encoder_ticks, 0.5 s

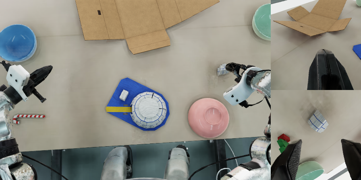R joints -60 -70 35 50 -47 -63 37, 352 -311 84, 47 11 -88, 56 73 39, 55. L joints -35 68 -5 29 -47 15 -62, 365 245 158, 68 -69 -26, -71 -70 1, 0. Camera 140 12 826, 22 -1 -98, -5 -100 0
1365,1255,2446,2613,1514,1326,2469,55,1653,2827,1989,2377,1517,2215,1343,0

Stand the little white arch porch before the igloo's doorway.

1337,1221,2538,2455,1130,1326,2107,51,1646,2827,1988,2384,1519,2213,1339,0
